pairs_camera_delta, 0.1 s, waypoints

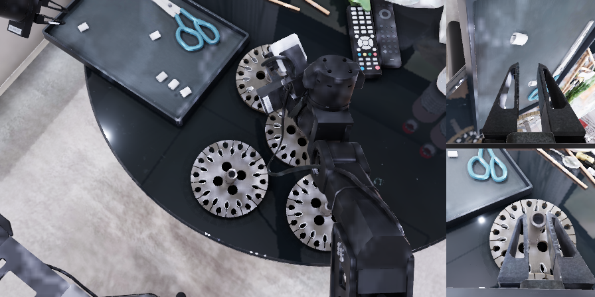R 90 -145 757, -31 -65 69, 89 -45 -2, 17. L -312 -253 854, 48 -2 88, 32 -92 -20, 17. Camera 777, 0 -35 -93

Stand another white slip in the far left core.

R: position x=+0 y=+0 z=+0 rotation rx=-0.3 ry=-0.3 rz=-0.3 grip=-10 | L: position x=+0 y=-1 z=+0 rotation rx=-18.5 ry=+1.2 rz=-34.0 grip=+1
